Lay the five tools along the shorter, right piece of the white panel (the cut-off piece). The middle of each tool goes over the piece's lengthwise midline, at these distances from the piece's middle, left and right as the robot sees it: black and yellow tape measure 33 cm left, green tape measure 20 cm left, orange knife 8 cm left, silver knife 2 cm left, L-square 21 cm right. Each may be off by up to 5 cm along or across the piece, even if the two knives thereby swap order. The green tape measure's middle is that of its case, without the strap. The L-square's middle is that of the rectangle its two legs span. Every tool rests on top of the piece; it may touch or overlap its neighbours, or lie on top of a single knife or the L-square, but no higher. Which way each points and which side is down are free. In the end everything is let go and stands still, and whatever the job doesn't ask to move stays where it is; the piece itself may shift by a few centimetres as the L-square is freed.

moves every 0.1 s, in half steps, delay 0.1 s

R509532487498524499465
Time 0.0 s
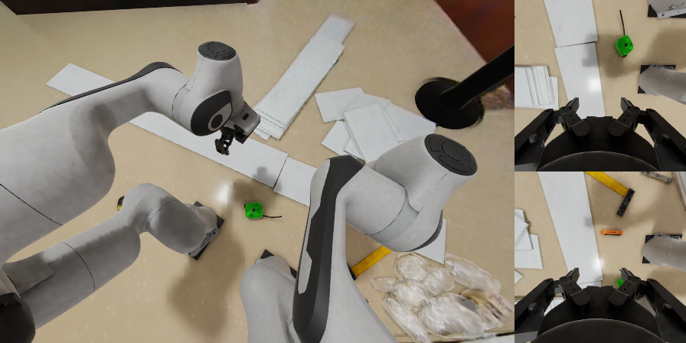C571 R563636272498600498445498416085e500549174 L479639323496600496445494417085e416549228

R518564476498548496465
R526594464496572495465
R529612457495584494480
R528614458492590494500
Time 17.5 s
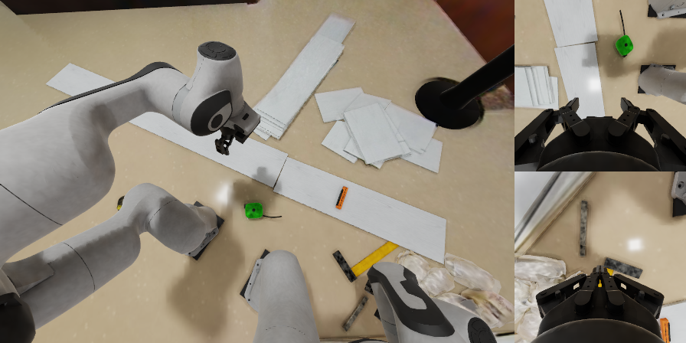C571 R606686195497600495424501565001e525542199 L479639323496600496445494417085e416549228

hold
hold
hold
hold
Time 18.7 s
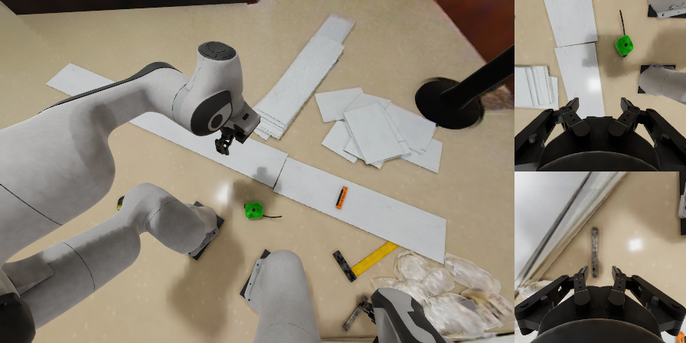C571 R601688174495600495430501571049e526542195 L479639323496600496445494417085e416549228

R494584471
R499576487
R505564494
R510548497
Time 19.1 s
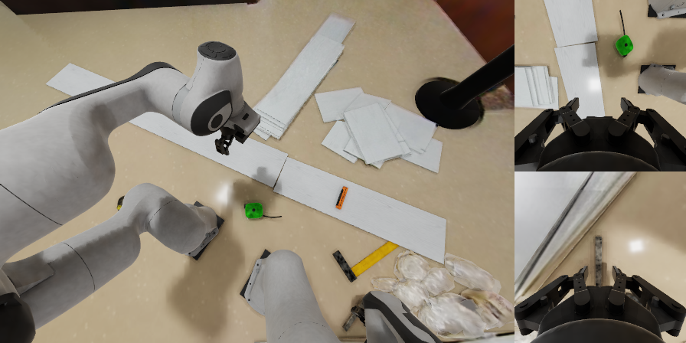C571 R598698169494600494430500571050e538544195 L479639323496600496445494417085e416549228

R513536499
R514528501
R513522499
R513516499
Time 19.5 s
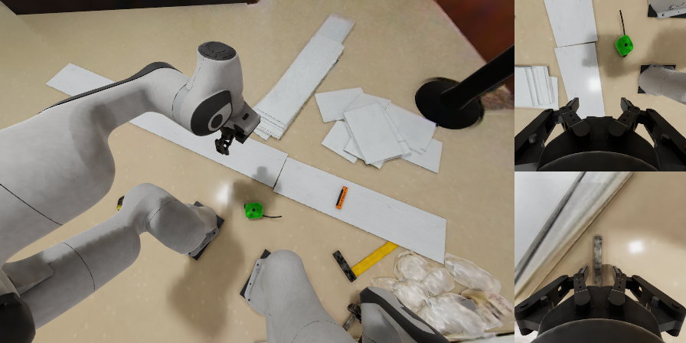C571 R598704169494600494430500571050e545546196 L479639323496600496445494417085e416549228

R511512498
R511508498
R511506498
R511506498
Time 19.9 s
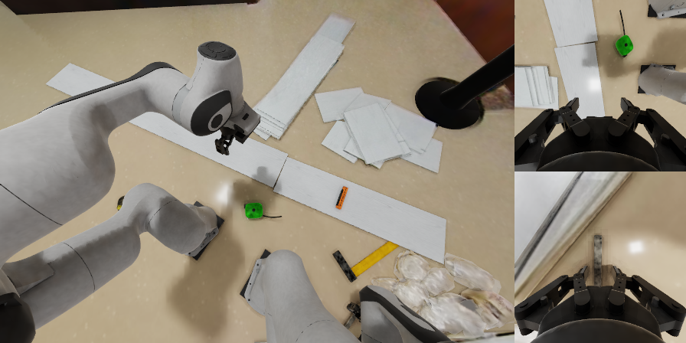C571 R598705169493600493429500571050e547547196 L479639323496600496445494417085e416549228

R510506497
R508506496
R504506495
R502504494
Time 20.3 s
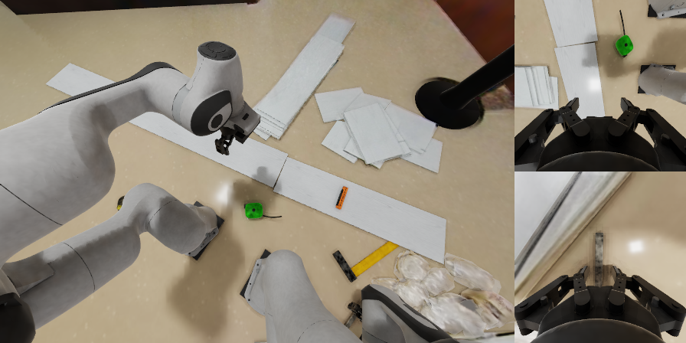C571 R599705170494600494429500570050e548547196 L479639323496600496445494417085e416549228

R501502496
hold
hold
hold
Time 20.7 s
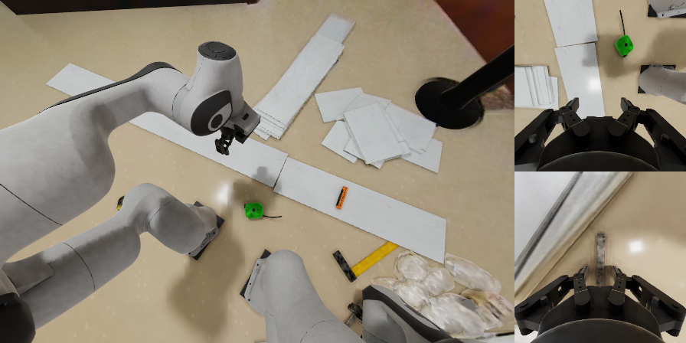C571 R600706169494600494429500570050e550548196 L479639323496600496445494417085e416549228

hold
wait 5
R499496502501500498460
R499494502501500498460
R499494502501500498460
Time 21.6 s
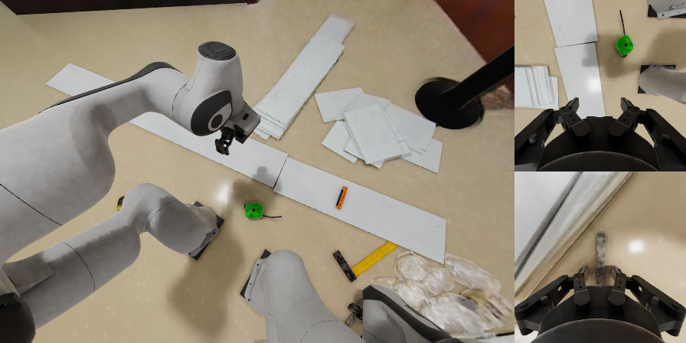C571 R600706169494600494429500570042e549548196 L479639323496600496445494417085e416549228

R499496502500500500465
R494496501500500500481
R494496501500500500485
R496464502500500500485
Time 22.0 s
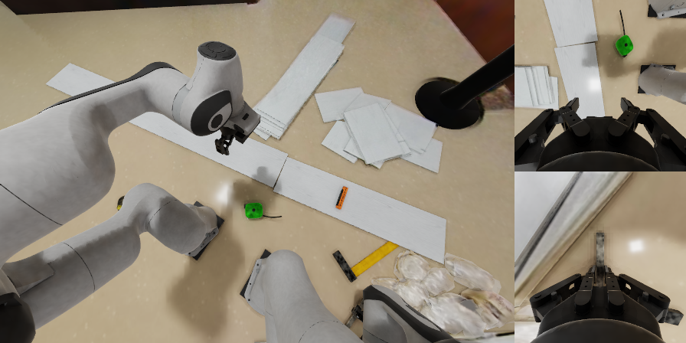C571 R600705169495600495429500570016e547547196 L479639323496600496445494417085e416549228

R495432504500500500485
R500396540500496500490
R505368578500496500490
R513388628501492498490
R511420664500490497490
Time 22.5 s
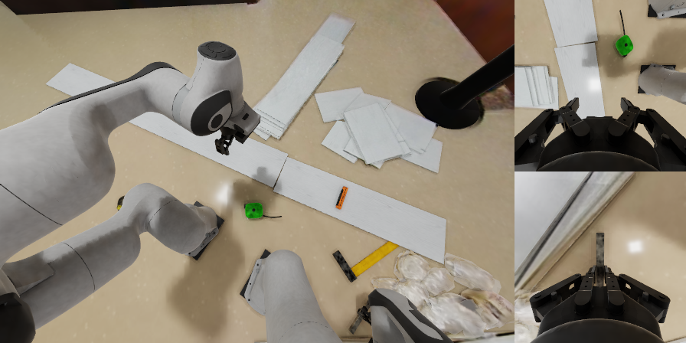C571 R602694174494600495427499569016e537544196 L479639323496600496445494417085e416549228

R508460682498488499490
R503488686496488502490
R505502682496488505490
R511504679498488506490
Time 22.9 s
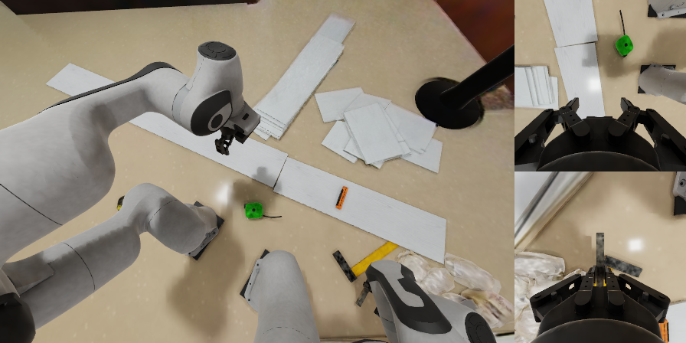C571 R606686200498600495422501563016e526542199 L479639323496600496445494417085e416549228

R517504673498490506490
R526506670496490505490
R531508671495490506490
R531510674495490506490
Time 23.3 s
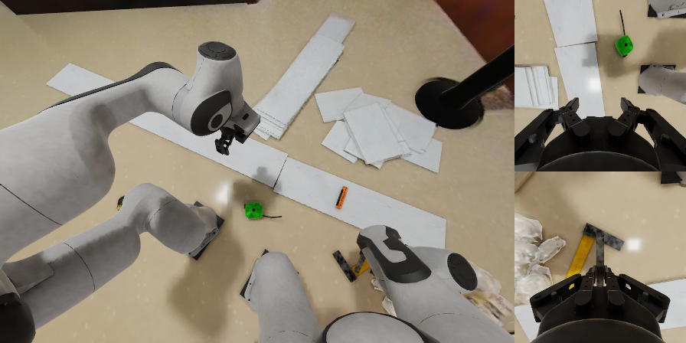C571 R608685228499600496417501556016e529542205 L479639323496600496445494417085e416549228

R531512674495490506490
R533514675494492505490
R533520668494494505490
R534524661494494505490
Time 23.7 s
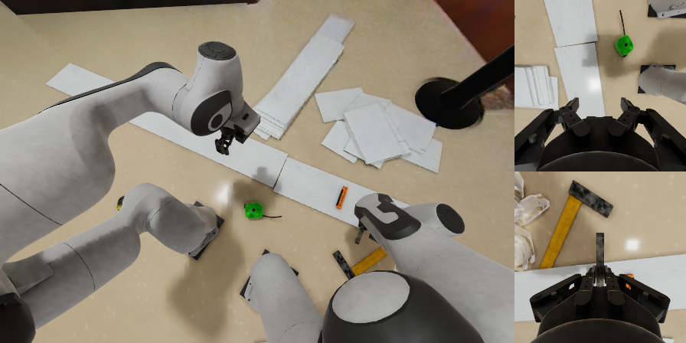C571 R612685255499600496413501550016e538544214 L479639323496600496445494417085e416549228

R529542630494496505490
R526556603494498505490
R520566561494502505490
R515570533495504504490
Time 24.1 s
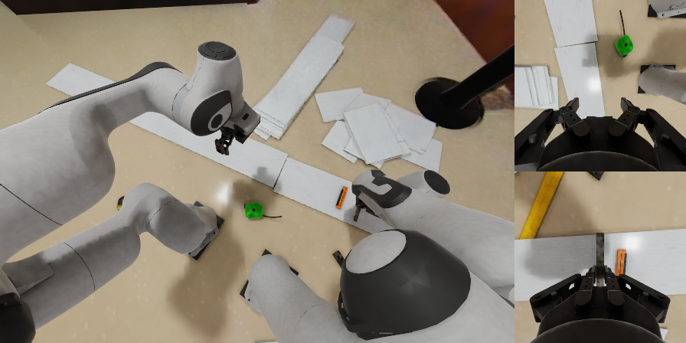C571 R615689276498600495411500545016e547549224 L479639323496600496445494417085e416549228

R513560512496504502490
R512550504
R509538501
R510528500
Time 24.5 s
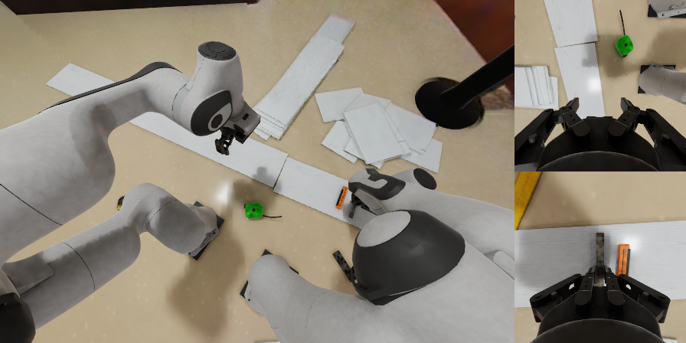C571 R615698278496600494411499545016e553554229 L479639323496600496445494417085e416549228

R510522500
R510518500497504498490
R511514498497504498490
R511510498497504498490
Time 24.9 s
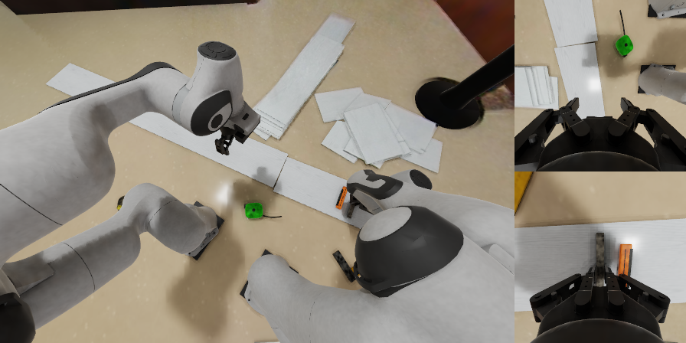C571 R615701279496600495411499545016e555555230 L479639323496600496445494417085e416549228

R511506498497504498490
R510506497497504498490
R510504497497504498490
R508506496
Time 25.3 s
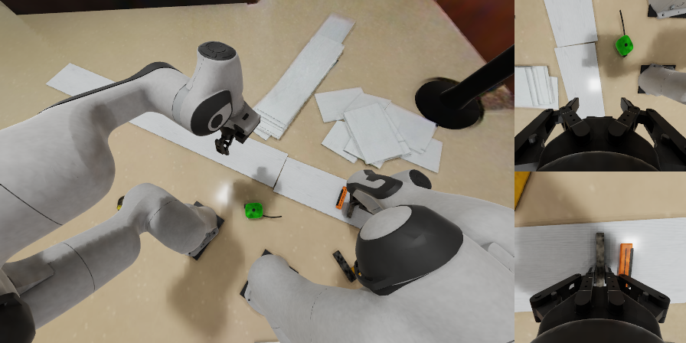C571 R616702279496600495411499545016e556556231 L479639323496600496445494417085e416549228

R507504498
R504504498
hold
hold
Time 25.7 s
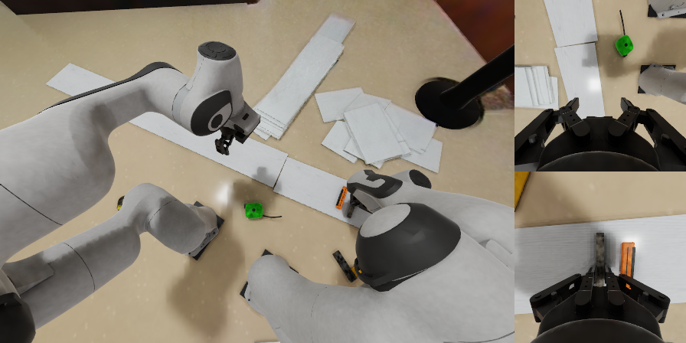C571 R617702279496600494412499547016e556556231 L479639323496600496445494417085e416549228

R502498497
R502498497
R501498498
hold
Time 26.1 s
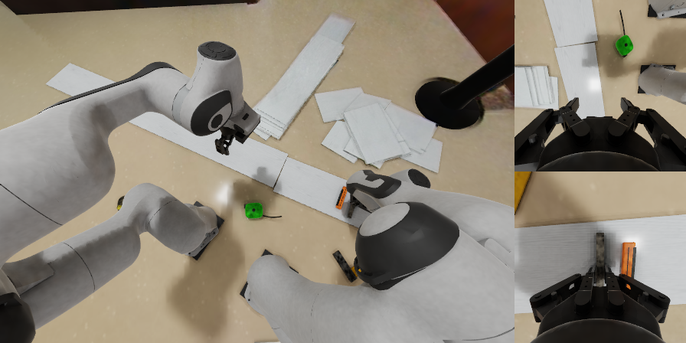C571 R617703279497600493411500546016e556556232 L479639323496600496445494417085e416549228

hold
hold
R498498499500500500540
R498498499500500500540
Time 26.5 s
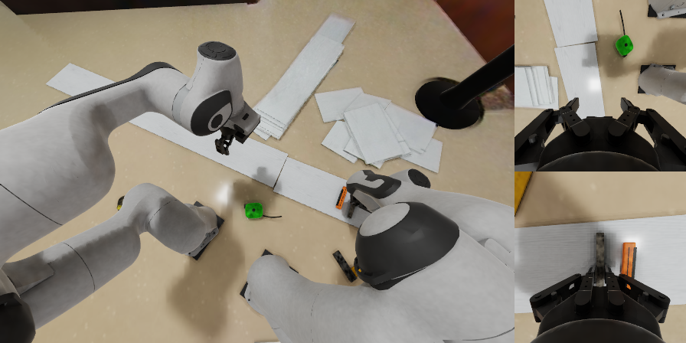C571 R617703279497600493411500546016e556556232 L479639323496600496445494417085e416549228

R496460492500500500540
R495422484500498500530
R477408436500480500517
R459404386499462502500
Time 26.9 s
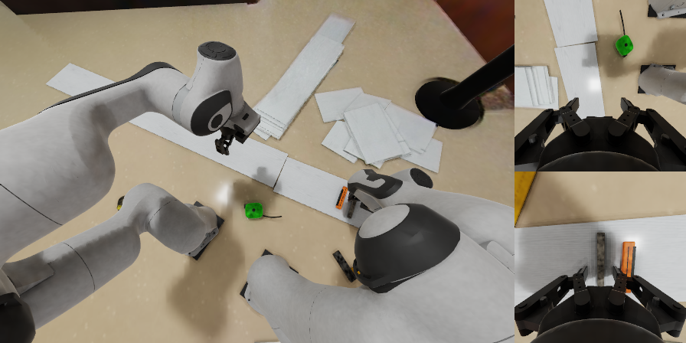C571 R618699279497600493411501546053e554555230 L479639323496600496445494417085e416549228

R439430339499440502500
R425456311499430502500
R418476304500422503500
R418486311502416501500
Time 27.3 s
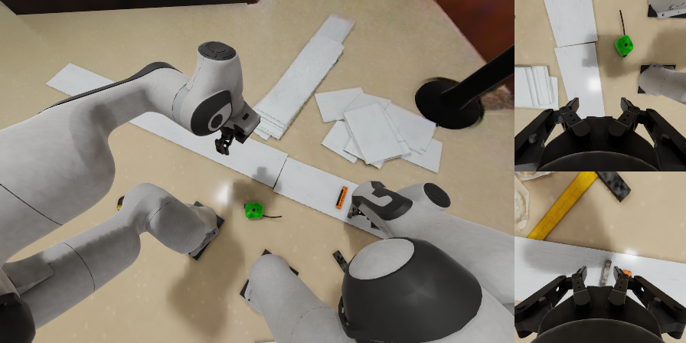C571 R613690259499600491402500520055e544547219 L479639323496600496445494417085e416549228

R419490317503414500500
R421490323503416500500
R424494333504424501500
R427500342505430504500
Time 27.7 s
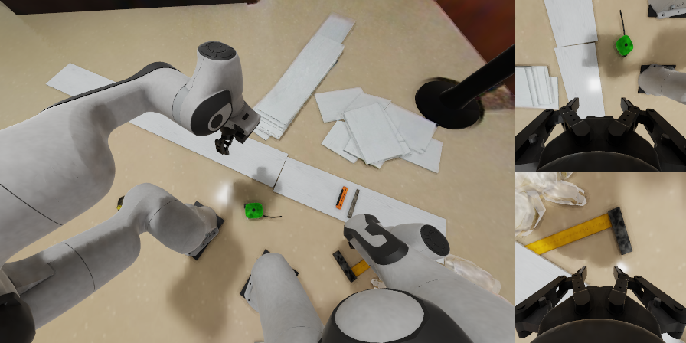C571 R604690232501600491402499479055e533543208 L479639323496600496445494417085e416549228

R439516374506446502500
R450532402504460501500
R465546442504476498500
R474556471504486498500
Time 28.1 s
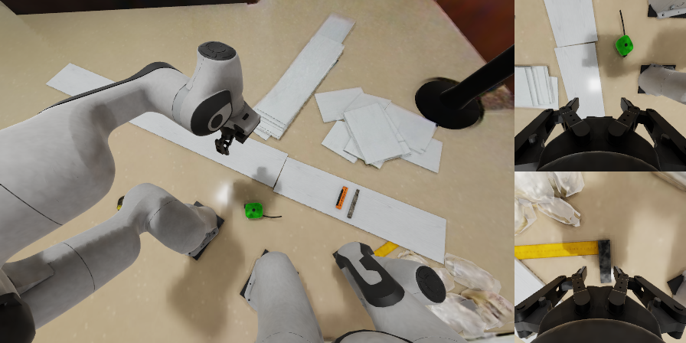C571 R597693213502600492411498455055e527542201 L479639323496600496445494417085e416549228

R484558488503492500500
R489558492500494500500
R493552490
R495544489
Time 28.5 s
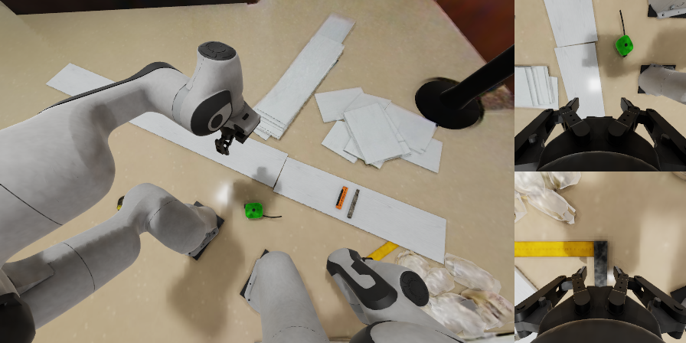C571 R595699211504600494413501450055e534543202 L479639323496600496445494417085e416549228

R500534490
R504526491
R504518491
R504514491
